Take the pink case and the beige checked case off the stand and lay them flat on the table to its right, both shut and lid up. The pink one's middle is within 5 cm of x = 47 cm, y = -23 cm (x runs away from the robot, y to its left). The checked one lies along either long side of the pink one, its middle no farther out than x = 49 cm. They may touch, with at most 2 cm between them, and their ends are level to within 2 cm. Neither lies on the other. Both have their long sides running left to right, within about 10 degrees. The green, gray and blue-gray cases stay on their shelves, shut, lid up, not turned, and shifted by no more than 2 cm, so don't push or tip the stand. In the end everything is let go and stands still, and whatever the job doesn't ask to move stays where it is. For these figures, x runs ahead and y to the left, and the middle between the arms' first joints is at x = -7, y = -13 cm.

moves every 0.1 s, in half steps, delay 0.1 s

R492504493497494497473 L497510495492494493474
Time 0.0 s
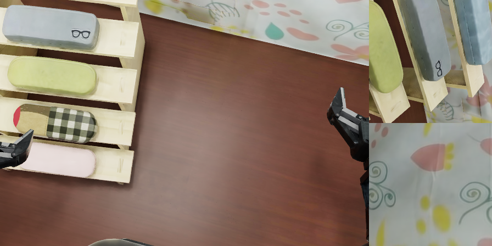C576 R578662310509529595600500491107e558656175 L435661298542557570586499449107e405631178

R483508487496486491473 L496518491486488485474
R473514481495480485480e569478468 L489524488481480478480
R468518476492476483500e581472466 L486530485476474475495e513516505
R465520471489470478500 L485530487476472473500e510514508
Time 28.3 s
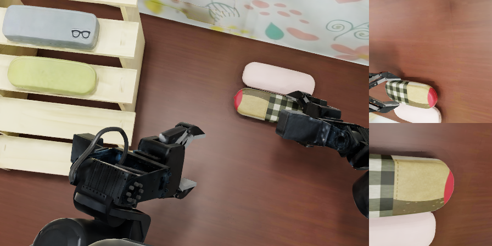C576 R557725316461579548523458588061e593644213 L508679282556579526517458589080e415655218

hold
hold
hold
R500500500500500500518
R500500500500500500518
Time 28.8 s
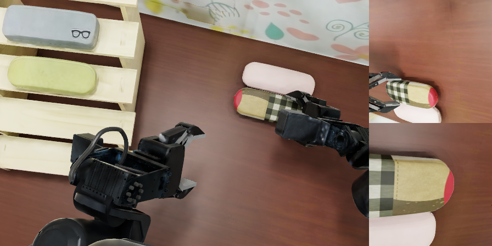C576 R557725316461579548523458588062e593644213 L508679282556579526517458589080e415655218

R500500500500500500515
R500500498500500500505
hold
hold
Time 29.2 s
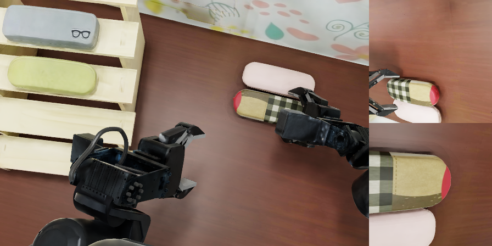C576 R557725316461578548523458588077e594644212 L508679282556579526517458589080e415655218

hold
R508486490
R516472480
R530454469
R534442460
R534442460
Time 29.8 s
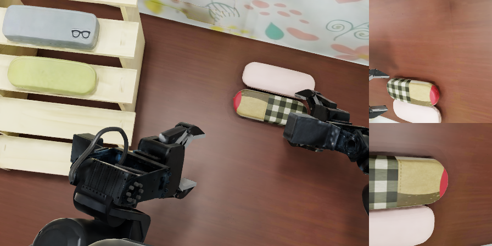C576 R561716311461578548523458587077e599641207 L508679282556579526517458589080e415655218

R532446460
R528456467
R525464472
R513482483
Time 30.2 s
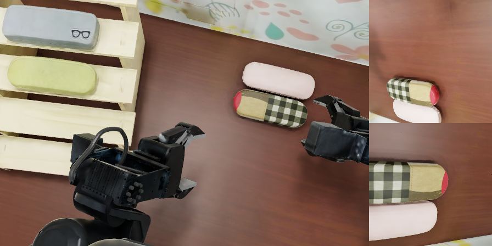C576 R566706305461578549523457587077e605636200 L508679282556579526517458589080e415655218

R507496492
hold
hold
hold
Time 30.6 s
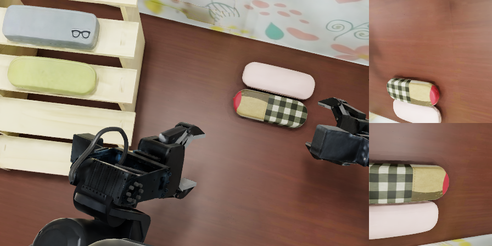C576 R567706304461578548523458588077e607634198 L508679282556579526517458589080e415655218

hold
hold
hold
hold
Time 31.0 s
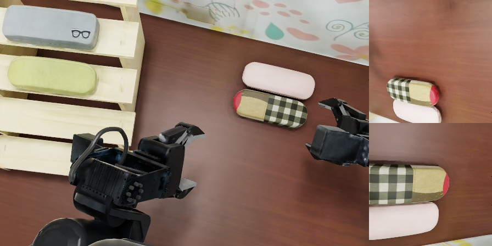C576 R567706304461578548523458588077e607634198 L508679282556579526517458589080e415655218

hold
hold
hold
hold
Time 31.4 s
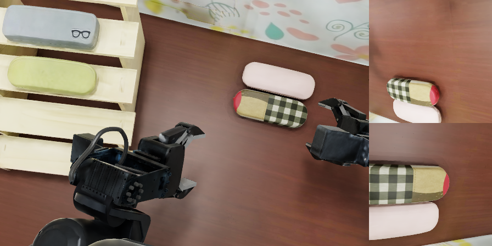C576 R567706304461579548523458588077e607634198 L508679282556579526517458589080e415655218

hold
hold
hold
hold
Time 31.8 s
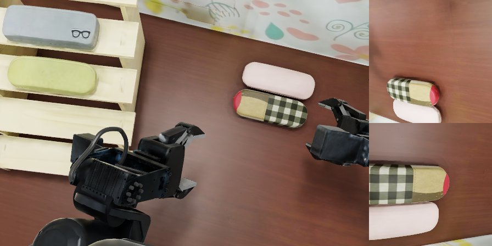C576 R567706304461579548523458588077e607634198 L508679282556579526517458589080e415655218

done
